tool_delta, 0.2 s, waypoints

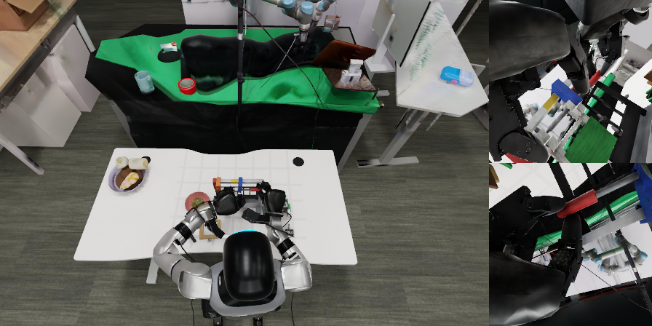R 60 962 530, -41 54 73, 5 -79 61, 12, tips -8 76 126, 2 97 123, -44 50 62. L -63 962 494, 3 63 78, -100 -1 4, 76, tips -19 -41 127, -21 -130 126, -52 -47 58. Camera 1138, -1 82 57, 100 1 0

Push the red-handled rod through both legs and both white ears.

R523500502497508495488t500500500i500501500 L500500480501500499506t500499500i500501500
